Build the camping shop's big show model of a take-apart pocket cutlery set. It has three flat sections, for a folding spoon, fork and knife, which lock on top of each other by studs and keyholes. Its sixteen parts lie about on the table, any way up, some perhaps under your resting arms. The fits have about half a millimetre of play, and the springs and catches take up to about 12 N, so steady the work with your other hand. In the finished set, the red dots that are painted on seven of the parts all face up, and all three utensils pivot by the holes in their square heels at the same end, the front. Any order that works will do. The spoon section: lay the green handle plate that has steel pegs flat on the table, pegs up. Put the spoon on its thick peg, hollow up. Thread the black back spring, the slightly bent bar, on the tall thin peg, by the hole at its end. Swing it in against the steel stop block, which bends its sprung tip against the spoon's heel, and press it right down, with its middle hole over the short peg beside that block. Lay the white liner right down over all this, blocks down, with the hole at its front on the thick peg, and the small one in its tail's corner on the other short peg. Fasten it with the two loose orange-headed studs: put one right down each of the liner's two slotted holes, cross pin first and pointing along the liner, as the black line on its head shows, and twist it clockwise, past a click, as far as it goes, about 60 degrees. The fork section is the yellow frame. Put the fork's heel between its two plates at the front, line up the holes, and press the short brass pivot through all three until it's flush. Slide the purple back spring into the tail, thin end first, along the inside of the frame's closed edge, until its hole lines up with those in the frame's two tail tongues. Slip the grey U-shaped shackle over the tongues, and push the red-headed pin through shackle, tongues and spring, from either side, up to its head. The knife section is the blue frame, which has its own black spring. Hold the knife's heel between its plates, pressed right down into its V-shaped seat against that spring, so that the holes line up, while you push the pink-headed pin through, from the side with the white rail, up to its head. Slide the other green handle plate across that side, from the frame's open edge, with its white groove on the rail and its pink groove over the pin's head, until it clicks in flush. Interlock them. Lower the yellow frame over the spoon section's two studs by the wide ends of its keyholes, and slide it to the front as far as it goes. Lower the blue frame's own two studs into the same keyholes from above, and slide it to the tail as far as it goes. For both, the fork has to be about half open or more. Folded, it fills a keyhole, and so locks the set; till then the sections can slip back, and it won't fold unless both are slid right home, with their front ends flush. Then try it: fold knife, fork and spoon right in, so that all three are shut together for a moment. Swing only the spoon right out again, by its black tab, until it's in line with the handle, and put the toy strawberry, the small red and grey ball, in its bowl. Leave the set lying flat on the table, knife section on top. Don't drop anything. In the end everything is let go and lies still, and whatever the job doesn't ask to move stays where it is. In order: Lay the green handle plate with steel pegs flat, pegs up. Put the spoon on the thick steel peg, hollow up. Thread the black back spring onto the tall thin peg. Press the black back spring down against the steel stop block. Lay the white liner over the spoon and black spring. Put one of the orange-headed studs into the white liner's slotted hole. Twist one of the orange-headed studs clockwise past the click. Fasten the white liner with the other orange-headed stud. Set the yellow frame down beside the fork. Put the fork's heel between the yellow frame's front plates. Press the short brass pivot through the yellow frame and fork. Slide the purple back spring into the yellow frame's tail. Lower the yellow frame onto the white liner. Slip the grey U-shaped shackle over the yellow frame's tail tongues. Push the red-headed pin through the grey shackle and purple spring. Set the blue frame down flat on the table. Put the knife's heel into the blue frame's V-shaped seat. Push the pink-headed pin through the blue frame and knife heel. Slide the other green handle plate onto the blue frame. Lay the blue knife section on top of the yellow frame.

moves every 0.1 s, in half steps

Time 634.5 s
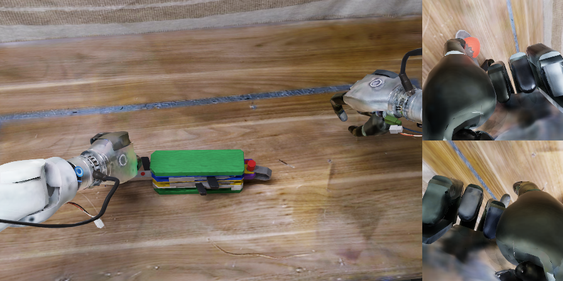C555 R567686390491598518543520412023e630637273 L448699372460574554578496562054e392631257

R500500500500500500540 L473452446494484483505
R500500500500500500540 L478470465497490492500
R500500500500500500540 L474472466495488489509
R500500500500500500522 L474464456493484479509
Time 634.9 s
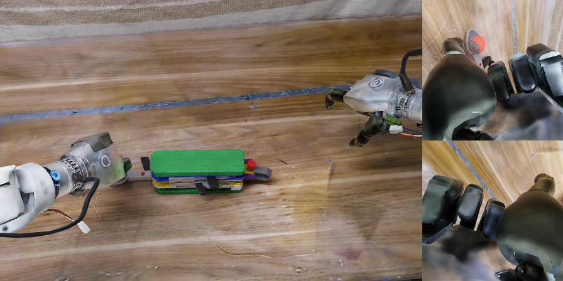C555 R567686390491598518543520412079e630637273 L445692364464580548571490570062e387622249

R500500500500500500507 L468462464496486483505e484456450
L462470471494484483509e490462454
L464474469489478474509
L450474481490474472512
